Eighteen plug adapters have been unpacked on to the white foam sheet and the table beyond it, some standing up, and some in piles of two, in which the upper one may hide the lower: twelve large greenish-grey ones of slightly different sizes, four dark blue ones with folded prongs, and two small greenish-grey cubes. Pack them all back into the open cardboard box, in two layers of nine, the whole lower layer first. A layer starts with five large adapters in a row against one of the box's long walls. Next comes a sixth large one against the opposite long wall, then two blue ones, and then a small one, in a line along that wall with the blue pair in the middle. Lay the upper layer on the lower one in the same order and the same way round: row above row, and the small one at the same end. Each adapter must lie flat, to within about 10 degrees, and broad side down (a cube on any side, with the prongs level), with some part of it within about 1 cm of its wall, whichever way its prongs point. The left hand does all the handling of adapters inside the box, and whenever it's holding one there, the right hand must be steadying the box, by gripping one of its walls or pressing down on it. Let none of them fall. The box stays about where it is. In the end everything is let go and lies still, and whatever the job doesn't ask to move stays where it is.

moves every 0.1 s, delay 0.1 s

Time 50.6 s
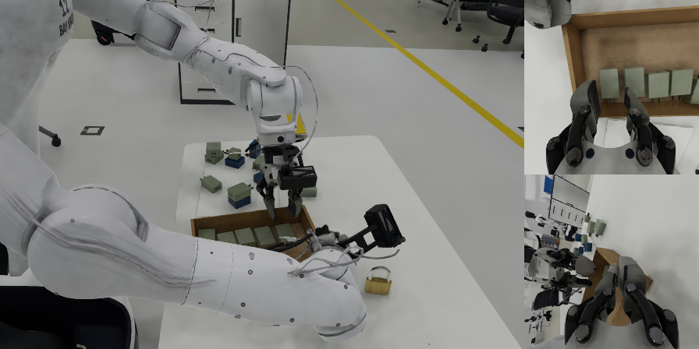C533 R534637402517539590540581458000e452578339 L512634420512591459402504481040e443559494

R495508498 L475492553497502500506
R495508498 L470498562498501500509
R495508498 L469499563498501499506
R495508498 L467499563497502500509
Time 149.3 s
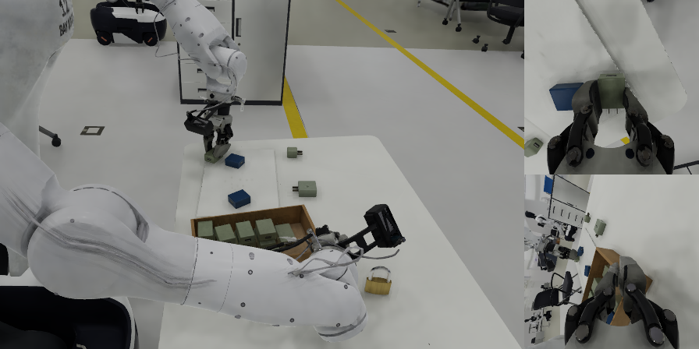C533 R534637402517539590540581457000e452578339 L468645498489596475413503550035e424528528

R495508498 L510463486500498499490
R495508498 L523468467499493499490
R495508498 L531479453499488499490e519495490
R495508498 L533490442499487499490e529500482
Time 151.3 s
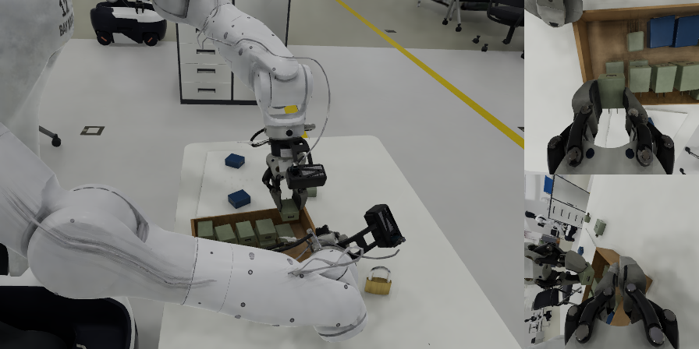C533 R534637402517539590540581457000e452578339 L515631419509596474402504480035e458536483

R495508498
R495508498
R495508498
R495508498
R495508498
R495508498 L501508500
R495508498 L501515500
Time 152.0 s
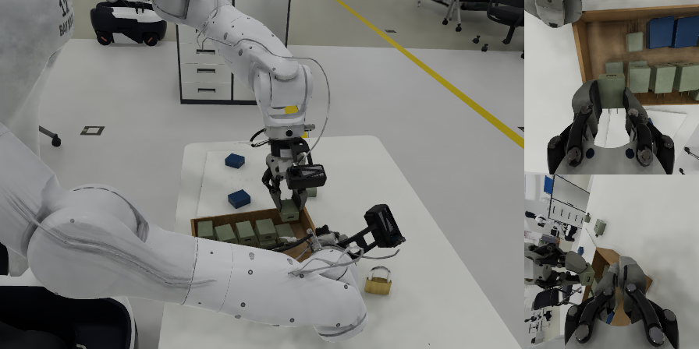C533 R534637402517539590540581457000e452578339 L515632419509596473402504480035e457537482

R495508498 L499523499
R495508498 L499528499
R495508498 L495521499
R495508498 L492512499
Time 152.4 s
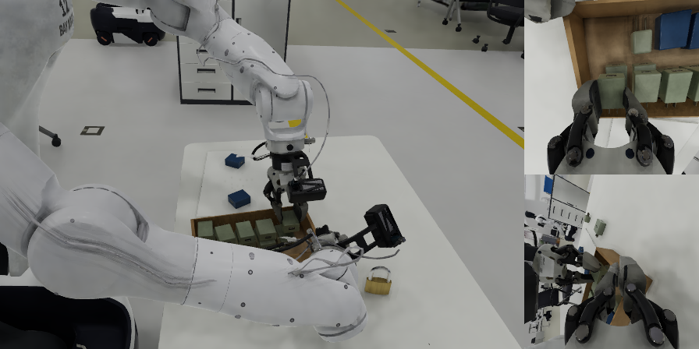C533 R534637402517539590540581457000e452578339 L515641419509596474402504480035e457542479

R495508498 L495505498
R495508498 L498502500
R495508498 L500501501500500500514
R495508498 L500500501500500500505
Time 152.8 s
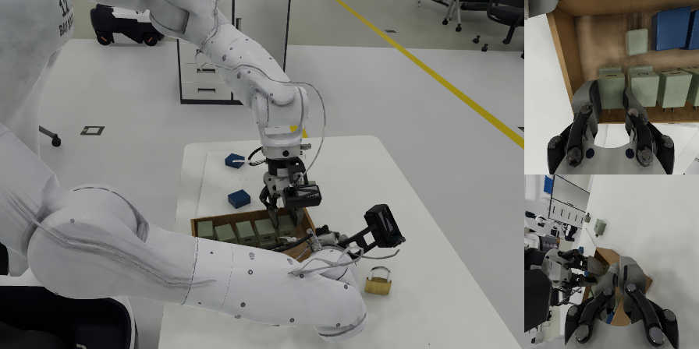C533 R534637402517539590540581457000e452578339 L514642418509596473402503480036e457543479

R495508498
R495508498
R495508498
R495508498
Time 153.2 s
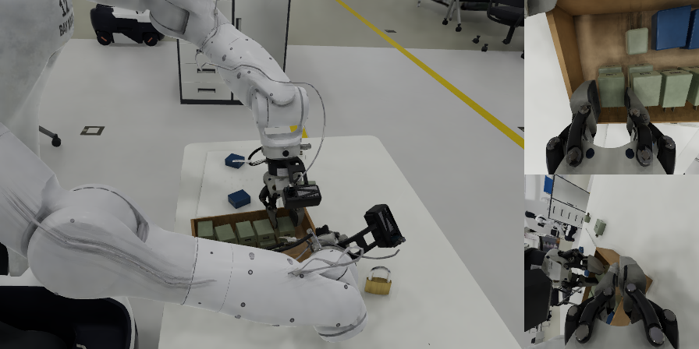C533 R534637402517539590540581457000e452578339 L514642418509596473402503480040e457542480

R495508498
R495508498
R495508498
R495508498
R495508498
R495508498
R495508498
R495508498
R495508498
R495508498 L501494500
R495508498 L501488500
R495508498 L502482500
R495508498 L502479500
R495508498 L504485504500496500500
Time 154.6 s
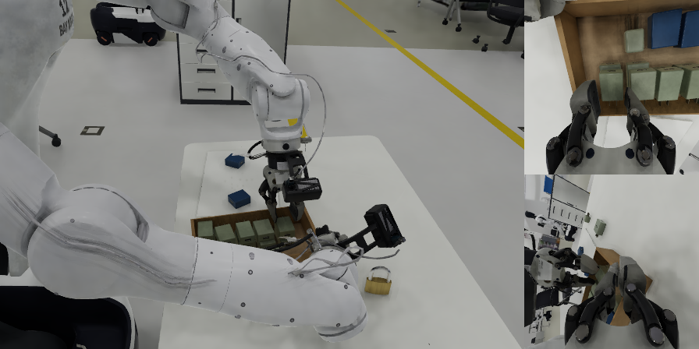C533 R534637402517539590540581457000e452578339 L514637419508596474402503480040e457540482

R495508498 L505491507500491500500
R495508498 L507496516500483500506
R495508498 L509497523500478499506
R495508498 L512500535500472500509
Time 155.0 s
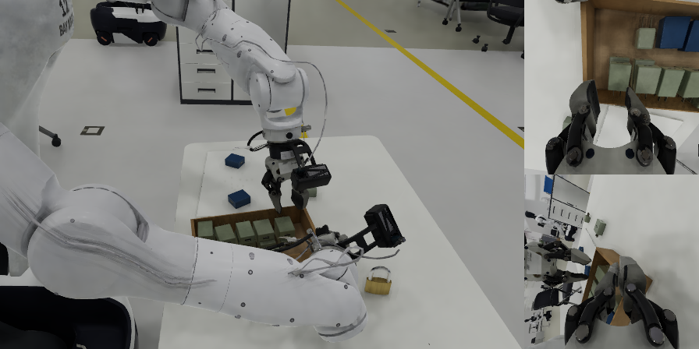C533 R534637402517539590540581457000e452578339 L517634425515596477409504458045e455539487

R495508498 L513502541500469501506e488510525
R495508498 L514503543500466500510e487513523
R495508498 L511504538499463500507
R495508498 L509504536499464501507
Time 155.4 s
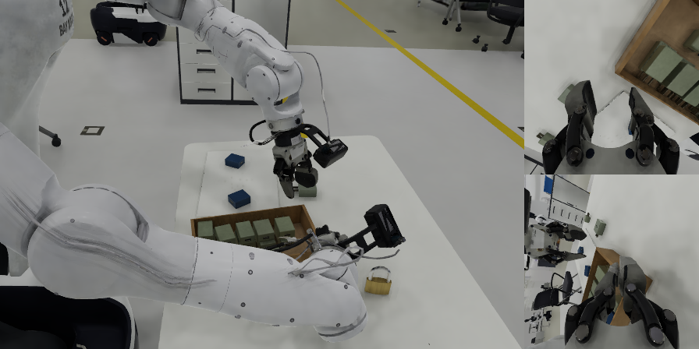C533 R534637402517539590540581457000e452578339 L523634440524596486436505423055e452541495

R495508498 L510503535499465501500
R495508498 L510503532499468501500
R495508498 L509503529499471500500
R495508498 L509503525500479500500
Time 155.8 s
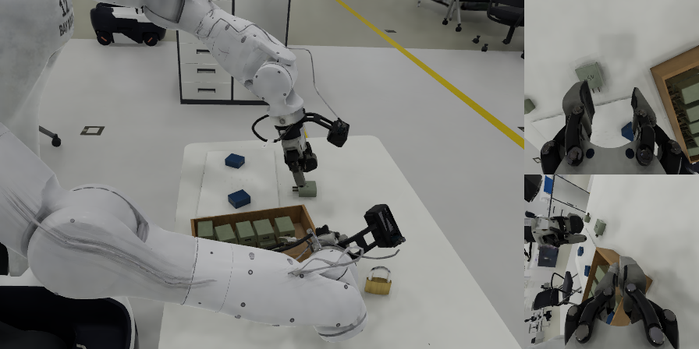C533 R534637402517539590540581457000e452578339 L527635454528596498481504402059e449544498

R495508498 L507503522500486500500
R495508498 L506502516500492500500e496508501
R495508498 L504502511499497501500e497507501
R495508498 L501503505
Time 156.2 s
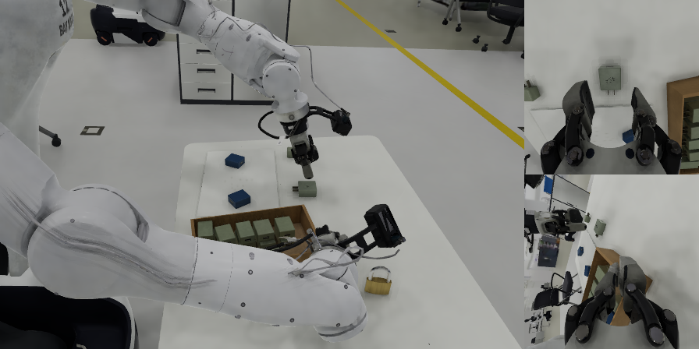C533 R534637402517539590540581457000e452578339 L530635462528596503499504400059e448546499

R495508498 L500502502
R495508498
R495508498
R495508498
R495508498
R495508498
R495508498
R495508498 L499507500
R495508498 L499513500
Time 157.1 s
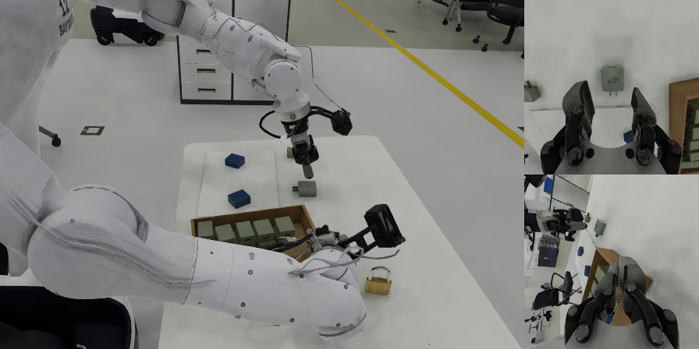C533 R534637402517539590540581457000e452578339 L530636463527596503499503400060e448548498

R495508498 L498524500
R495508498 L498532500501501499500
R495508498 L496528500
R495508498 L496519500
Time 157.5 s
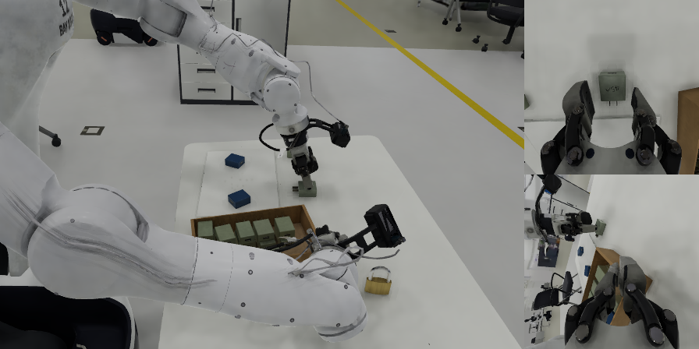C533 R534637402517539590540581457000e452578339 L530645463528596503499503400060e448551495

R495508498 L500508500500500500467
R495508498 L500503501500500500467
R495508498 L500500501500500500478
R495508498 L500500501501500500486
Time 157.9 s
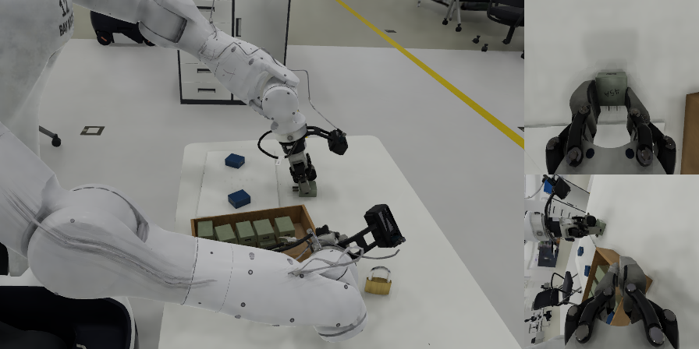C533 R534637402517539590540581457000e452578339 L529648463528596503498503400041e447553494

R495508498 L500500501501500500486
R495508498 L500500500500500500486
R495508498
R495508498
R495508498
R495508498
R495508498
R495508498
R495508498
R495508498
R495508498 L500493500
R495508498 L500486500
R495508498 L500469498
R495508498 L498457495500501499490
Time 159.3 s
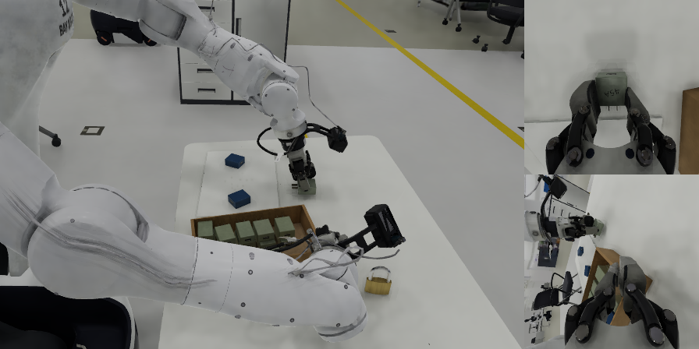C533 R534637402517539590540581457000e452578339 L528645462527596503498503400041e447551496

R495508498 L490460480500512499490
R495508498 L481470468500521499490
R495508498 L470486457500527499490
R495508498 L466495452500530499490
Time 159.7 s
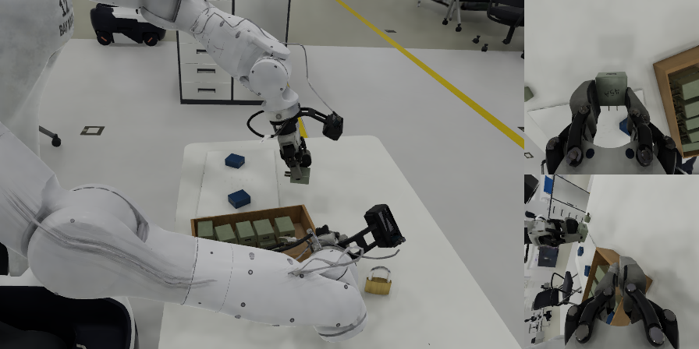C533 R534637402517539590540581457000e452578339 L522632452527596497478503403041e447545502

R495508498 L462499450501532500490e500503498
R495508498 L463499449501532500490e502505494
R495508498 L462500446499531500490
R495508498 L462501446499532500490
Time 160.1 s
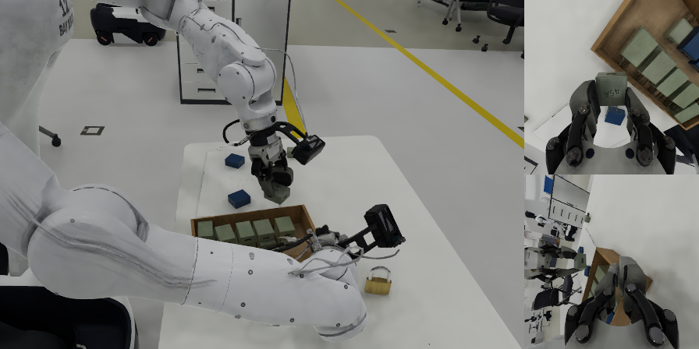C533 R534637402517539590540581457000e452578339 L505632429523596484433504426041e448544500

R495508498 L463500447500532500490
R495508498 L464499447500532500490
R495508498 L466499451500529500490
R495508498 L469499455500525499490e508507475
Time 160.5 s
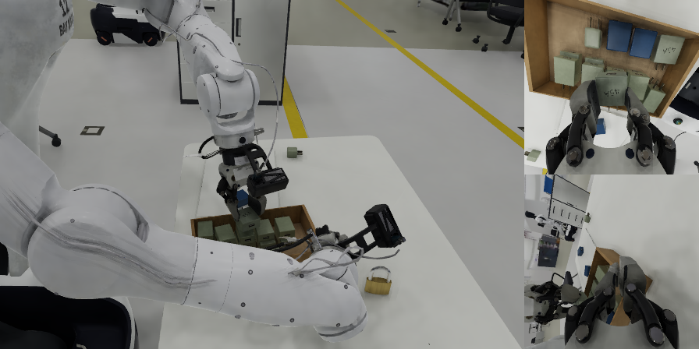C533 R534637402517539590540581457000e452578339 L491632409512596476407503463041e451545492

R495508498 L474499461500517499490e505509478
R495508498 L476499464499510500490
R495508498 L484499475499505500490
R495508498 L489500483
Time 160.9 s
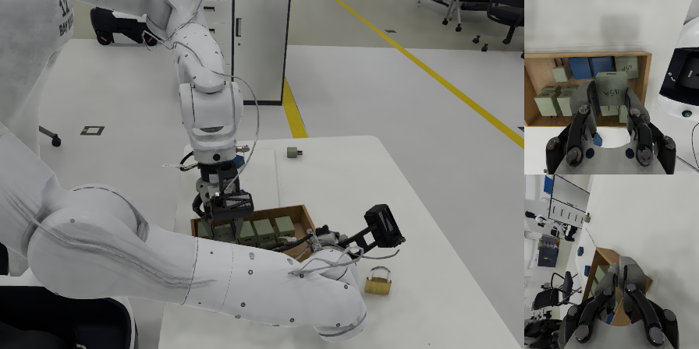C533 R534637402517539590540581457000e452578339 L483632397509596474402503479041e453547485

R495508498 L495501493
R495508498 L498500497
R495508498
R495508498
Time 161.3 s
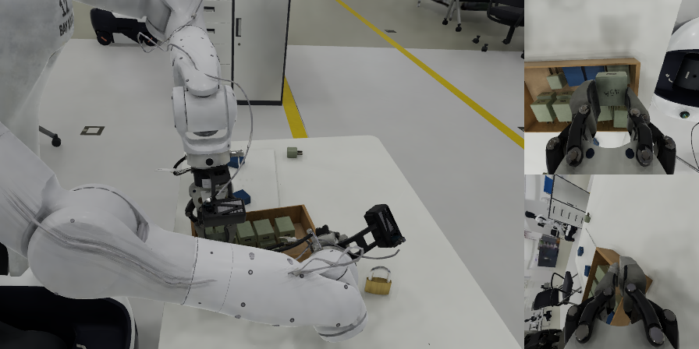C533 R534637402517539590540581457000e452578339 L481632394509596474402503480041e454548483

R495508498
R495508498
R495508498
R495508498
R495508498 L499506500
R495508498 L499511500
R495508498 L498519501
R495508498 L498524500
R495508498 L498520500
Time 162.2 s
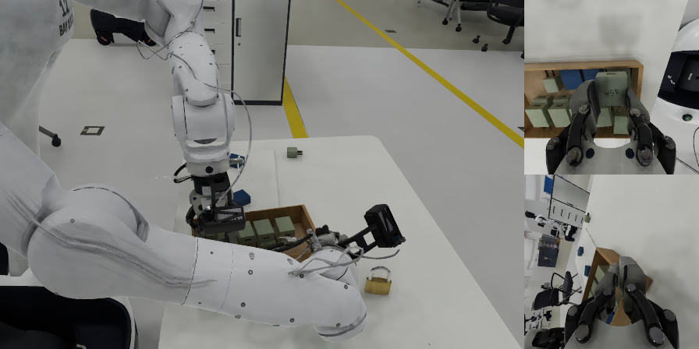C533 R534637402517539590540581457000e452578339 L481637394509596474402504479041e453550482

R495508498 L499513499
R495508498 L500506499
R495508498 L499503500
R495508498 L500501500500501500514
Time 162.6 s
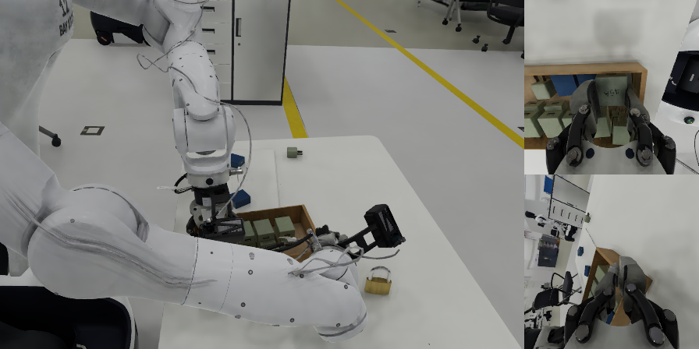C533 R534637402517539590540581457000e452578339 L480642394509596474402504479041e452552481

R495508498 L500500500500501500505
R495508498
R495508498
R495508498
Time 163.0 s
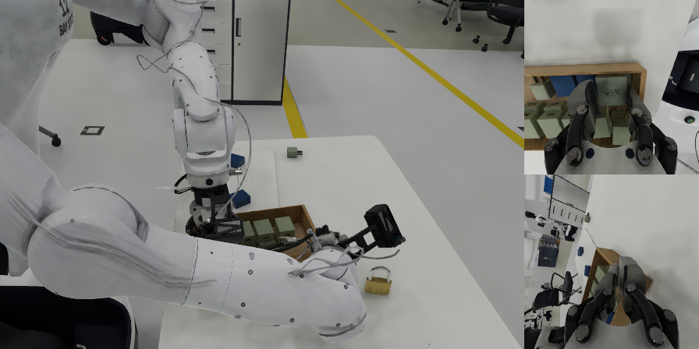C533 R534637402517539590540581457000e452578339 L480642394509596474402503480046e453552481

R495508498
R495508498
R495508498
R495508498
R495508498
R495508498
R495508498
R495508498
R495508498
R495508498
R495508498 L500493500
R495508498 L501486500
R495508498 L502482501
R495508498 L503481502
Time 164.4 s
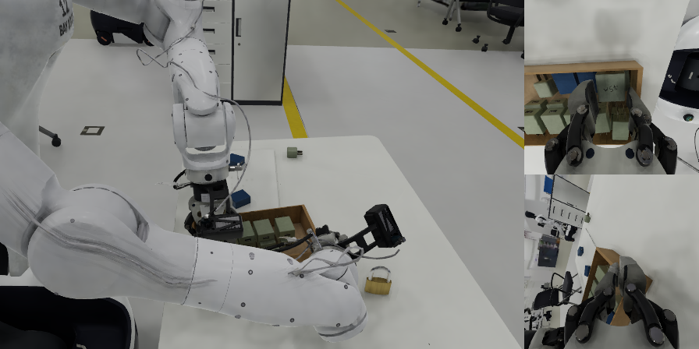C533 R534637402517539590540581457000e452578339 L480639394508596474402503481046e453550482

R495508498 L504487512500506500500
R495508498 L505492521500512499500
R495508498 L508498539500519499504
R495508498 L509500550500525500500
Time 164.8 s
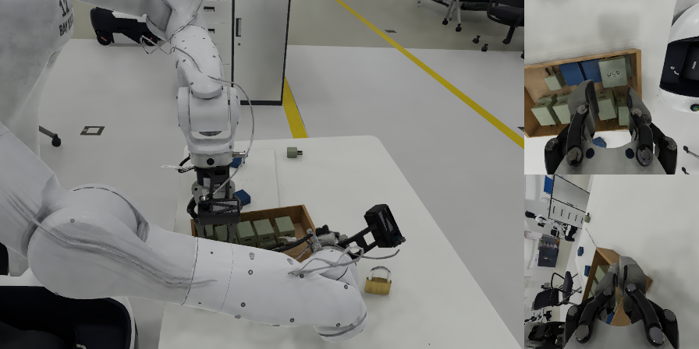C533 R534637402517539590540581457000e452578339 L480634399504596472400503496046e453546487

R495508498 L513502559501529499507
R495508498 L513502559501533499506e493489523
R495508498 L512502558502534499506e494492518
R495508498 L512502556501534499500
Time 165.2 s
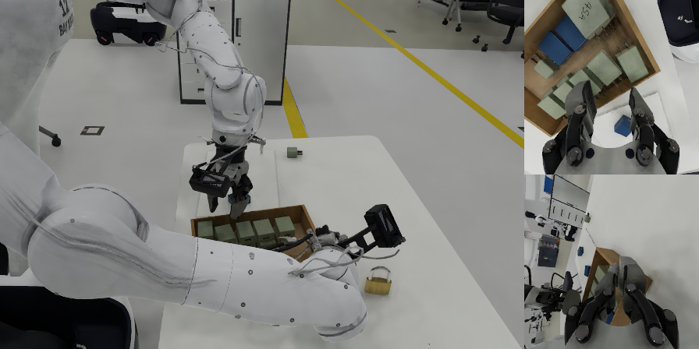C533 R534637402517539590540581457000e452578339 L483635421491596473410504544054e452540496

R495508498 L510501551501531500500
R495508498 L510500554502533500500e512460490
R495508498 L510499552503528500500e510464490
R495508498 L510499550503523500500e508469491
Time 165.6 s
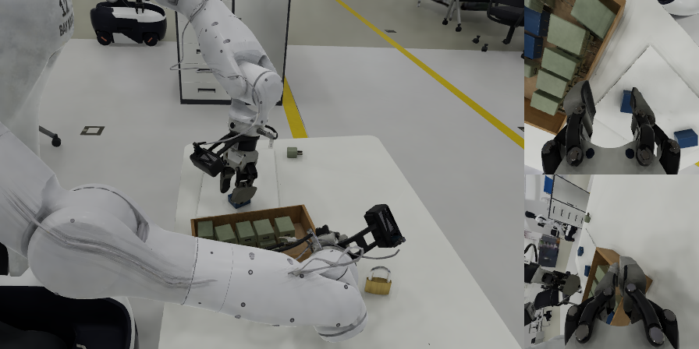C533 R534637402517539590540581457000e452578339 L485636439480596478438505578056e454530497

R495508498 L510498536502512499500
R495508498 L507498520501503499500
R495508498 L502499507
R495508498 L502500503e502495497
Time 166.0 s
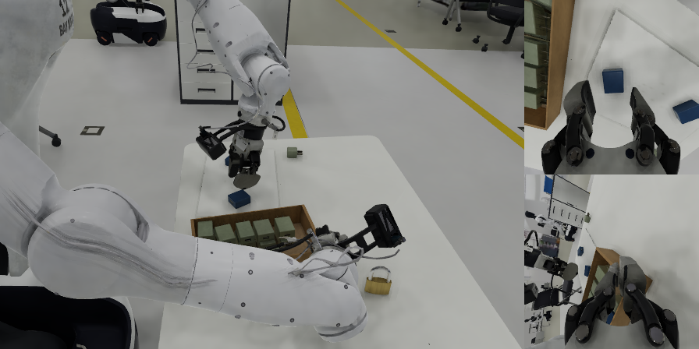C533 R534637402517539590540581457000e452578339 L487636448478596482446503584056e455524495

R495508498 Le502496496
R495508498 L502500500
R495508498
R495508498
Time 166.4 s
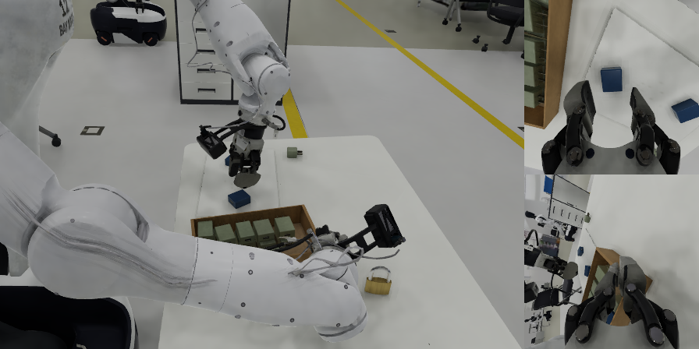C533 R534637402517539590540581457000e452578339 L487636449478596482446503584056e455524494

R495508498
R495508498
R495508498 L501506499
R495508498 L501513499500499500500
R495508498 L499524500501498500500
R495508498 L499531499
R495508498 L497525498e504513486
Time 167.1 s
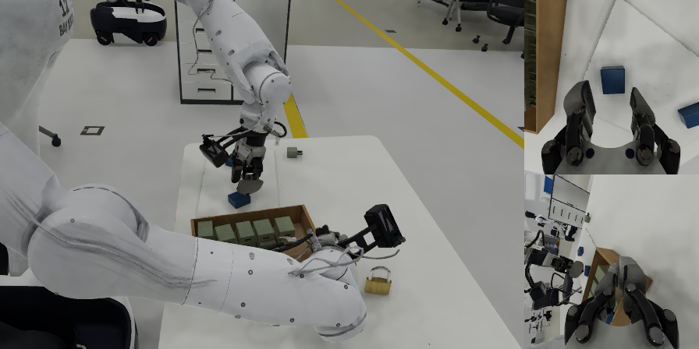C533 R534637402517539590540581457000e452578339 L489643449480596482444504583056e456527492

R495508498 L497517500e503507488
R495508498 L499508501500500500467
R495508498 L499503500500499500467
R495508498 L498501501500499501479
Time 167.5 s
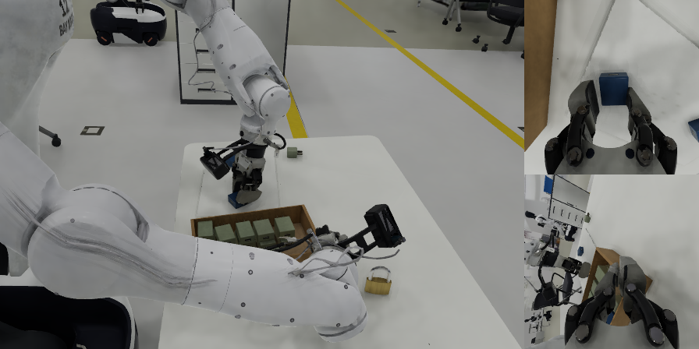C533 R534637402517539590540581457000e452578339 L488648448480596482444504583041e457530489

R495508498 L498501501500500501486
R495508498 L499501501500500500486
R495508498 L499501501500500500486
R495508498
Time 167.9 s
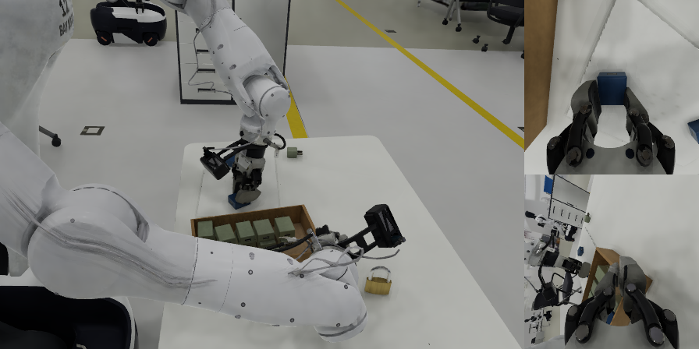C533 R534637402517539590540581457000e452578339 L488648448480596482444504583038e457530490

R495508498
R495508498
R495508498
R495508498
R495508498
R495508498
R495508498
R495508498 L499493500
R495508498 L499486500
R495508498 L502473493500496500490
R495508498 L505463487500493499490
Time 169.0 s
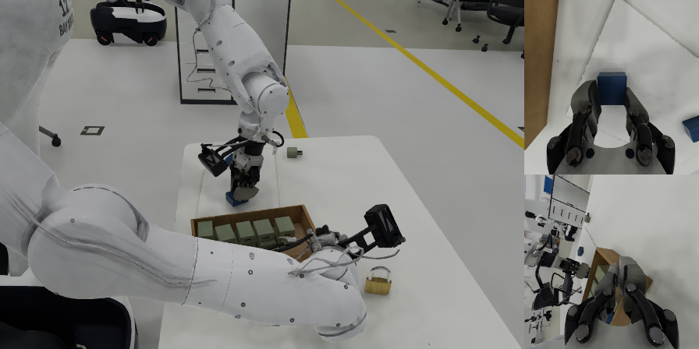C533 R534637402517539590540581457000e452578339 L487645449479596482443503582038e456528491

R495508498 L507467472499482499490e499481506
R495508498 L507476463499471499490e499490504
R495508498 L504486453500468500490
R495508498 L503491445500466500490
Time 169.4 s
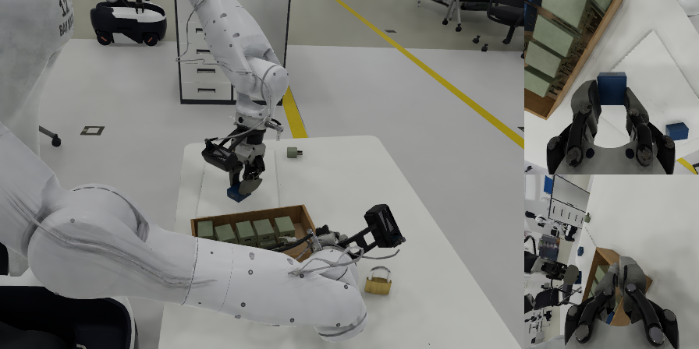C533 R534637402517539590540581457000e452578339 L490634438487596477419503559038e456523493

R495508498 L502495439499465500490
R495508498 L500496439499464500490
R495508498 L500497445499469500490
R495508498 L499497449499473501490
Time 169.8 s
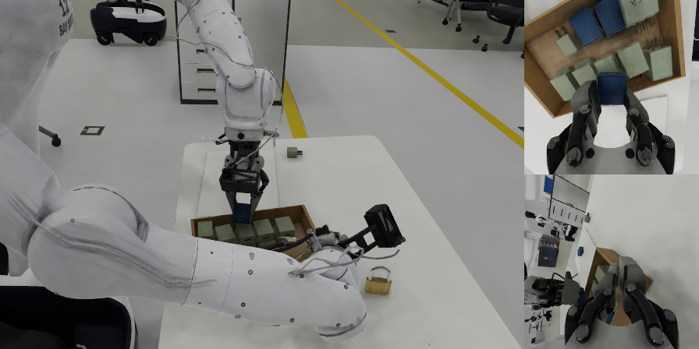C533 R534637402517539590540581457000e452578339 L492633416502596473400504508038e458526487

R495508498 L499497456499480501490
R495508498 L499497460499487500490
R495508498 L500497471499494500490e501513484
R495508498 L499497478499499500490e500511489
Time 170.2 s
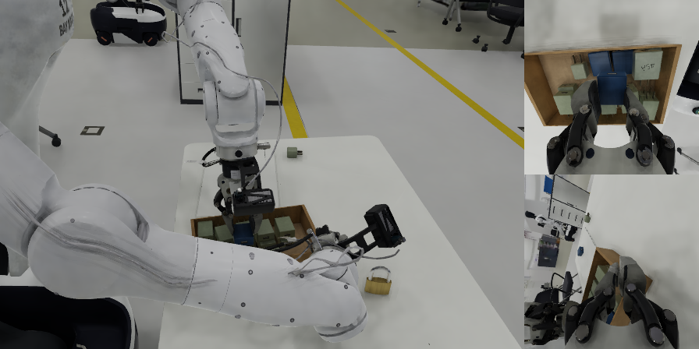C533 R534637402517539590540581457000e452578339 L492632399509596474402504481038e460530478

R495508498 L500499489
R495508498 L501498494
R495508498 L502498498
R495508498 L501497498
